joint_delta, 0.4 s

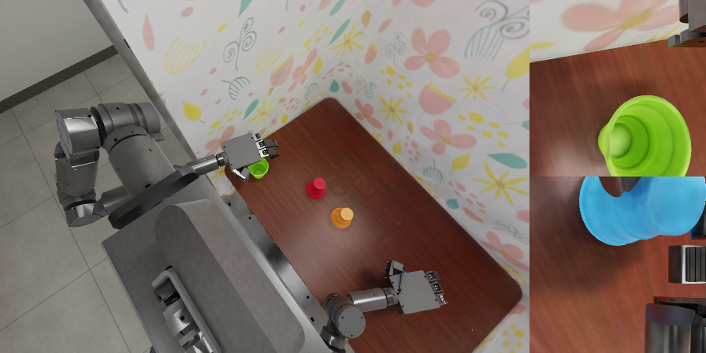R joints -120 111 -138 112 64 61 62, 407 -314 98, 14 -7 -99, -53 84 -14, 34, tips -59 -68 135, -73 -122 140, -37 -115 122, -5 -90 64. L joints 123 81 96 119 120 3 70, 268 298 112, -1 -2 -100, 98 22 -1, 99, tips -59 60 142, -81 168 130, -61 198 127, -11 105 32. Camera 77 -11 968, 20 27 -94, 80 -60 0

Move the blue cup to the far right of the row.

R503486510440463521566535t500508505i499498501m490478514 L458436560426468415491502t500500500i500500500m500500500r500500501
